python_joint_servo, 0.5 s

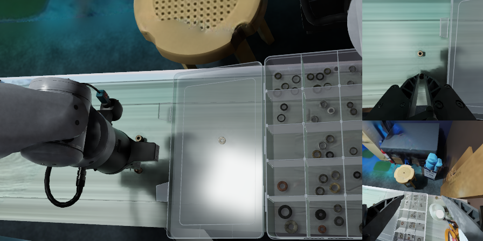R joints -36 -28 47 -122 145 48 -80, 454 -191 297, 54 11 -83, 15 -99 -4, 82. L joints 165 56 -121 -108 -160 13 36, 318 167 20, 0 -1 -100, 1 -100 1, 9. Camera 152 -187 866, 27 31 -91, 9 -95 -29
right.servo_j([-0.624, -0.483, 0.818, -2.123, 2.535, 0.844, -1.398])
right.gripper.move(0.082)
left.servo_j([2.880, 0.985, -2.109, -1.885, -2.800, 0.230, 0.629])
left.gripper.move(0.009)

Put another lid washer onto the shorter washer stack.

left.servo_j([2.874, 1.007, -2.089, -1.882, -2.810, 0.221, 0.607])
left.gripper.move(0.004)
